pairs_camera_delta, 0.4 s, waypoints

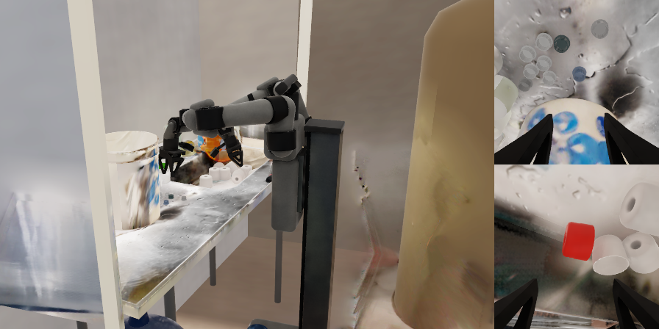R -33 -12 2319, 38 86 34, -8 -34 94, 65. L -293 30 1884, -11 96 25, 79 23 -57, 44. Base. Camera 796, 0 -94 -34

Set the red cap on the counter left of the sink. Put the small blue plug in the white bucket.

R: position x=+34 y=+43 z=+17 rotation rx=+0.3 ry=+2.9 rz=-3.2 grip=+1 | L: position x=-4 y=+47 z=+7 rotation rx=-1.8 ry=+1.7 rz=+1.1 grip=-2 | base forward=+0 left=+0 turn_left=+0.0
